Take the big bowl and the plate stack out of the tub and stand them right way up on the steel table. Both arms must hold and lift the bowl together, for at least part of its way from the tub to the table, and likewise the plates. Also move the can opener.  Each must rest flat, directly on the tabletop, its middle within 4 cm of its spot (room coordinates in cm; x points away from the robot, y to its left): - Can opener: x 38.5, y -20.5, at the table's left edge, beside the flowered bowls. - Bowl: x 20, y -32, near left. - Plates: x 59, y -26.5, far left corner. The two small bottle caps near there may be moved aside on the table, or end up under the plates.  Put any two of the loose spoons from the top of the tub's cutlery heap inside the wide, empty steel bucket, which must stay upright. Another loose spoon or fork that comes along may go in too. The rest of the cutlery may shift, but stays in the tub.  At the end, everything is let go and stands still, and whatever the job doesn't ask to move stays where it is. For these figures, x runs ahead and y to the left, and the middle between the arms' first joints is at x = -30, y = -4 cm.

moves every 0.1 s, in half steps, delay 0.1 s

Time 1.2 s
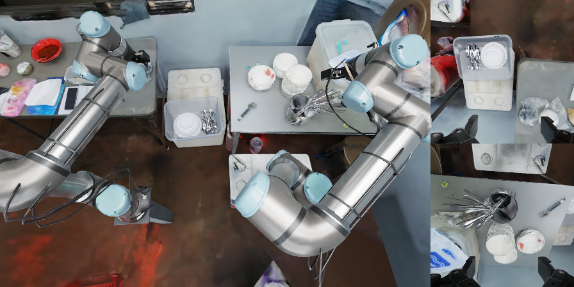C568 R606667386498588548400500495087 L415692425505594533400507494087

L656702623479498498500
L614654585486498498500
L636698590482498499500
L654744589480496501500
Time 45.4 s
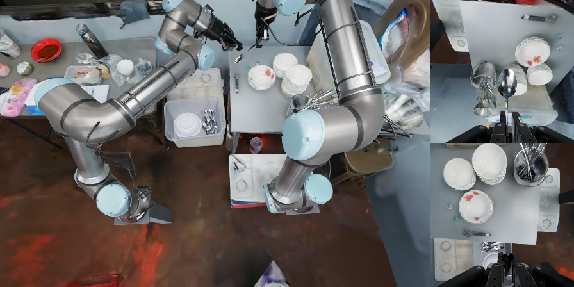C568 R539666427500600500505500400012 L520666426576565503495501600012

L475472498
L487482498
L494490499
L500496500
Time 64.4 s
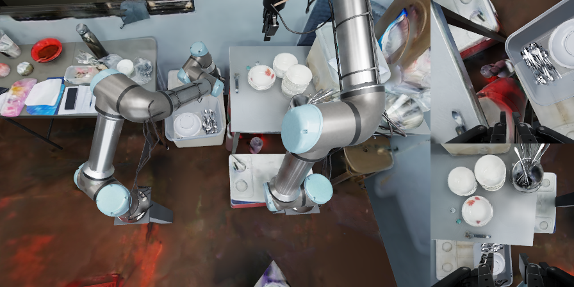C568 R544655427500600499505499400040 L499771450527596504409524532012

L411702489484440533500
L402708485484436535500
L401702481486438535500
L407680478489444532500
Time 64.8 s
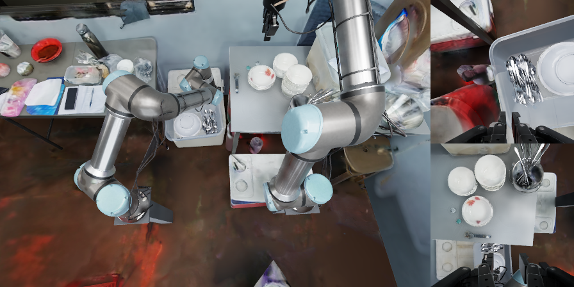C568 R544655427500600499505499400040 L489795449513599502401513507012

L419648480493454528500
L440608482496466521500
L459570489496478513500
L476540492497488509500
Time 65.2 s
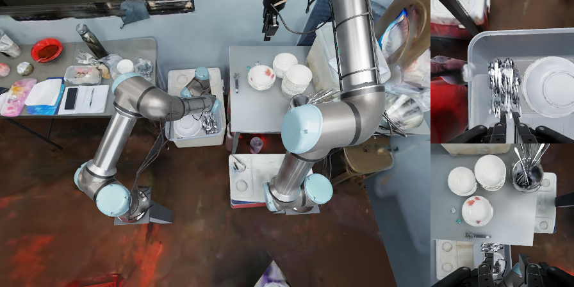C568 R544655427500600499505499400040 L481810446503600501401503490012

L487522496499494504500
L491512497
L494506499
L496504499
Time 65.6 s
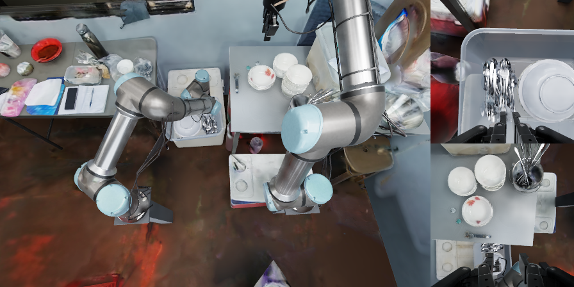C568 R544655427500600499505499400040 L479813446500600500401500487012

L498502498
L498502500
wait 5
L508546499
L519650493500498500500
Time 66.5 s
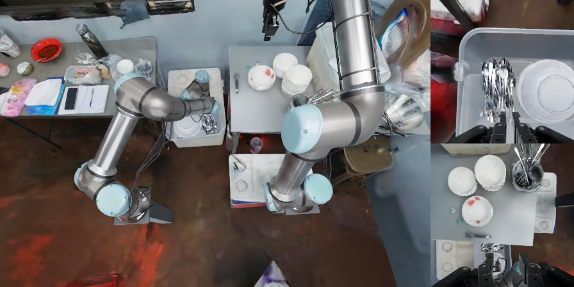C568 R544655427500600499505499400040 L478814446500600500401500486012

L526752477
L524730477
L517726471500496500500
L510654476
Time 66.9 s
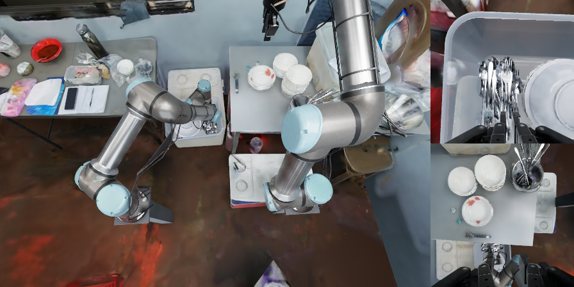C568 R544655427500600499505499400040 L480840444500600500401500485012

L505598483
L504554489
L503526493
L504510497
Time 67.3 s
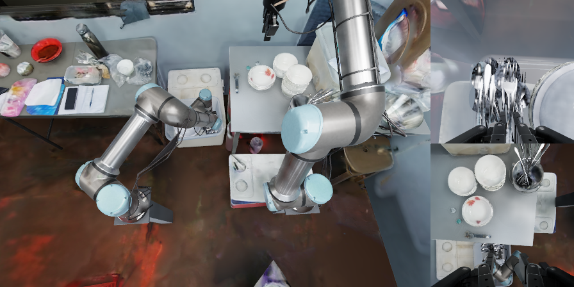C568 R544655427500600499505499400040 L481852442500600500401500484012

hold
L502492502
L500490502
L500490502
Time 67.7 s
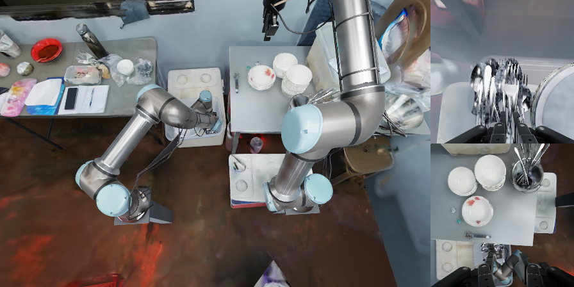C568 R544655427500600499505499400040 L481853441500600500401500484012

L500490502
L500490502
L498494500
L498498500
hold
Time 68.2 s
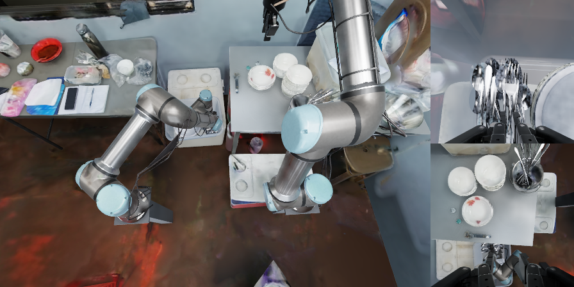C568 R544655427500600499505499400040 L481852442500600500401500484012

hold
hold
L500504500500500500490
L502506500500500500490
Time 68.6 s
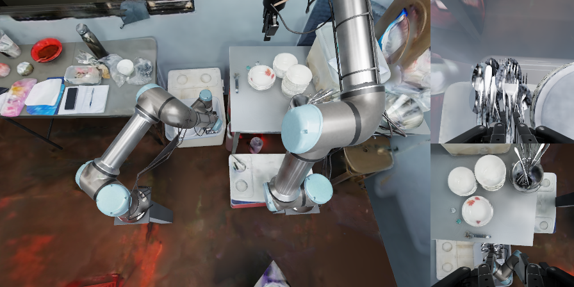C568 R544655427500600499505499400040 L481852442500600500401500484012

L502508500500500500490
L504508497
L504510497
L506510497
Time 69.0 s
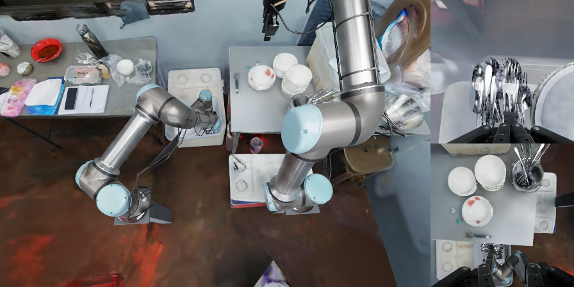C568 R544655427500600499505499400040 L481852442500600500401500484002

L506510497
L506510497
L505510495
L505510495
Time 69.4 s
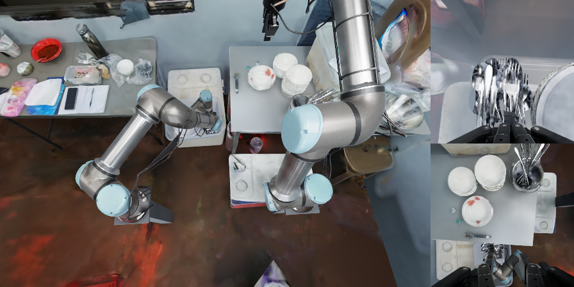C568 R544655427500600499505499400040 L482853442500600500401500484002

L505510495
L505510495
L508510497
L508510497
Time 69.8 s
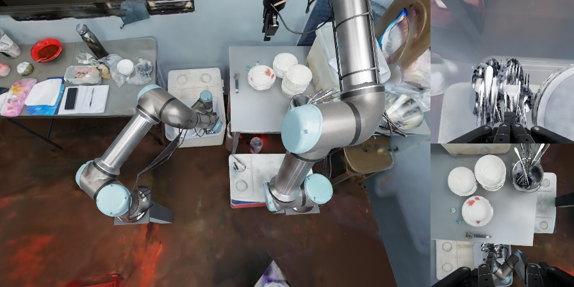C568 R544655427500600499505499400040 L482854441500600500401500484002

L508510497
L506510497
L505510495500498500498
L505510495
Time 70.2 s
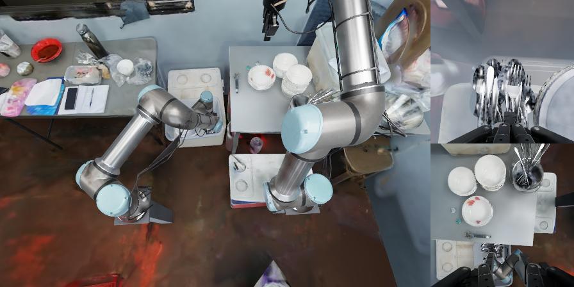C568 R544655427500600499505499400040 L483854441500600500401500484002

L505510495
L505510495
L506510497
L506510497
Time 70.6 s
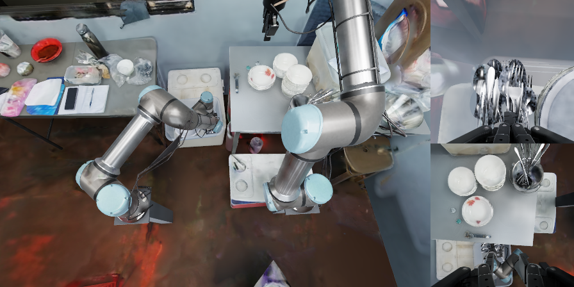C568 R544655427500600499505499400040 L483855441500600500401500483002

L506510497
L504512497
L504512497
L502512498
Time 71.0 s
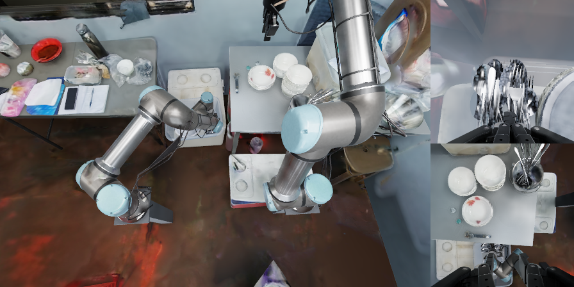C568 R544655427500600499505499400040 L483856441500600500401500483002

L502512498
L502512498
L502512498
L502512498
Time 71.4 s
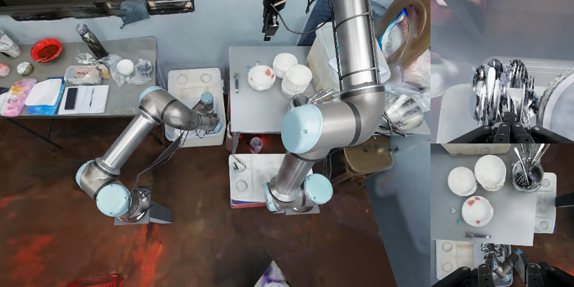C568 R544655427500600499505499400040 L483857441500600500401500483002

L502510498
L502508498
L500506498
L497504496
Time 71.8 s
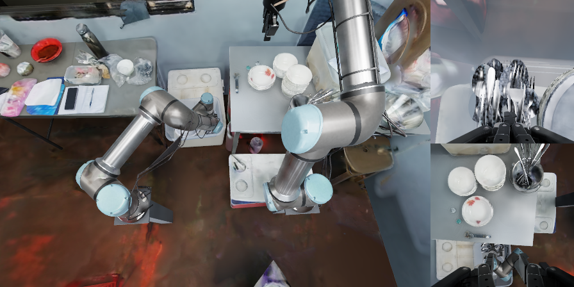C568 R544655427500600499505499400040 L483858441500600500401500483002

L498502498
L498502498500500500516
L497502496500500500516
L497502496500500500516
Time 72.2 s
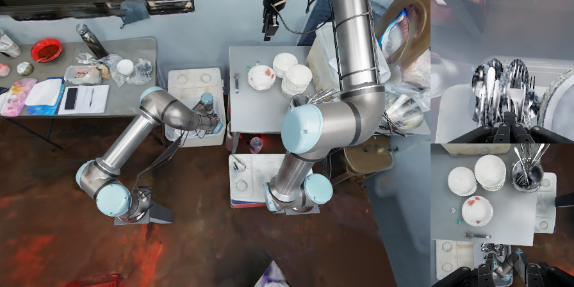C568 R544655427500600499505499400040 L483858441500600500401500483002

L497502496500500500516
L500500498500500500495
L500500500500500500492
L500502500500500500492
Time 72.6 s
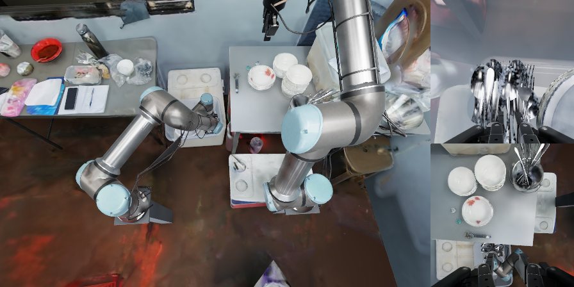C568 R544655427500600499505499400040 L483858440500600500401500483018

L502504502500500500492
L502506502
L502506502
L502506502
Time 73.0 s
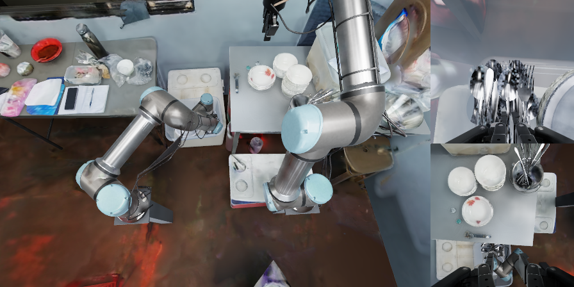C568 R544655427500600499505499400040 L483859440500600500401500483009

L502506502
L502506502
L502506502
L502506502
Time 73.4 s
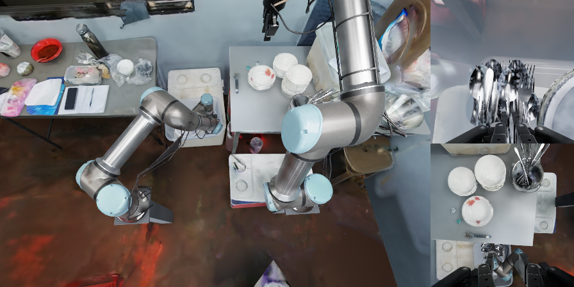C568 R544655427500600499505499400040 L483860440500600500401500483009

L502506502
L502506502
L502506502
L502506502
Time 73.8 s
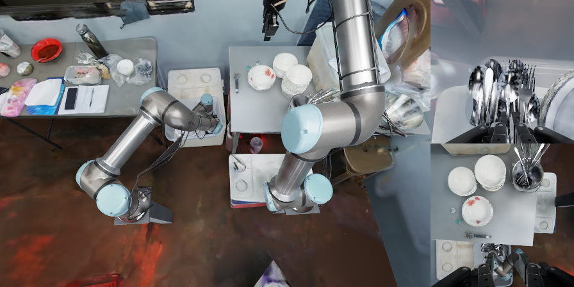C568 R544655427500600499505499400040 L483860440500600500401500483009

L502508502
L502506502
L502506502
L502506502
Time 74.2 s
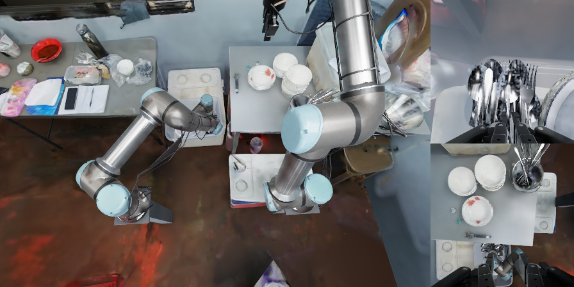C568 R544655427500600499505499400040 L483861440500600500401500483009

L502506502
L502508502
L502506502
L502506502
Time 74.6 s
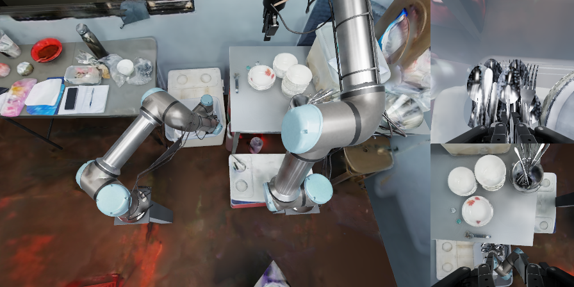C568 R544655427500600499505499400040 L483862440500600500401500483009

L502506502
L500500500
hold
L500498498
L500496498
L500494498
L500492498
L500490500
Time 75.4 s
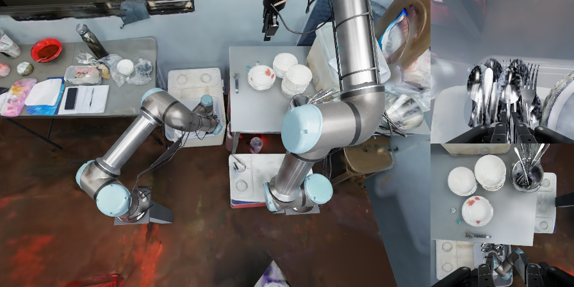C568 R544655427500600499505499400040 L483862440500600500401500483010

L502490502
L503492504500500500490
L503492504500500500490
L503494504500500500490
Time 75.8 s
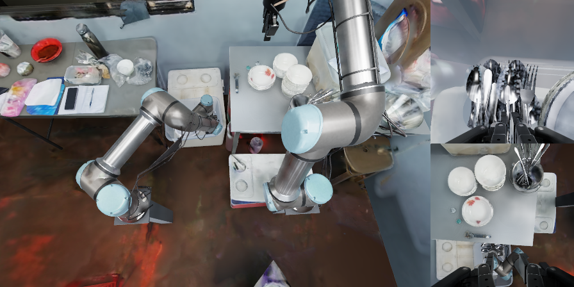C568 R544655427500600499505499400040 L482862440500600500401500483010

L503494504
L503494504502500500495
L503496504502500500495
L502498502502500500495
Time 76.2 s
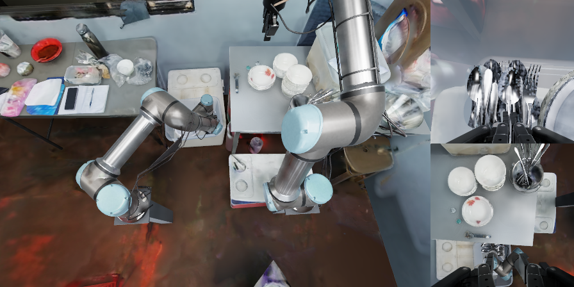C568 R544655427500600499505499400040 L483861440500600500401500483005

hold
hold
hold
hold
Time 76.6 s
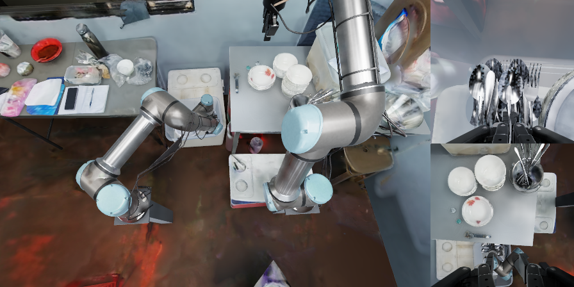C568 R544655427500600499505499400040 L483861441500600501401500483005

L498496498
L498490500
L500476500
L500462500
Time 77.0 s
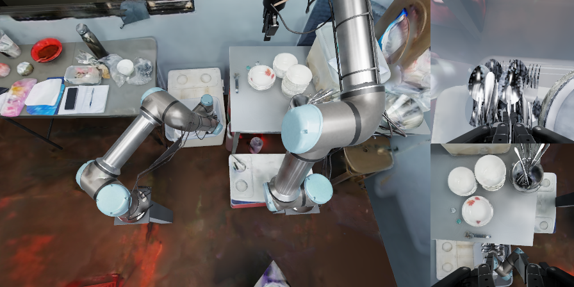C568 R544655427500600499505499400040 L483860440500600501401500483005

L500436500
L500414500
L500426500
L500446500
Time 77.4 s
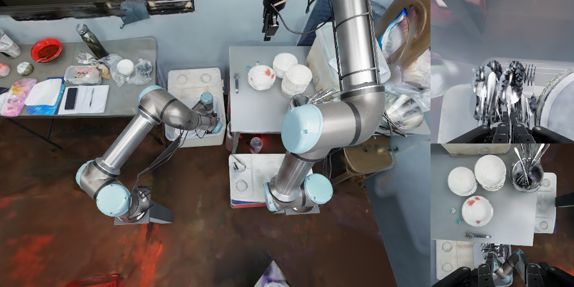C568 R544655427500600499505499400040 L483853440500600501401500483005

L500468500
L500484500
L500492500
L500496500
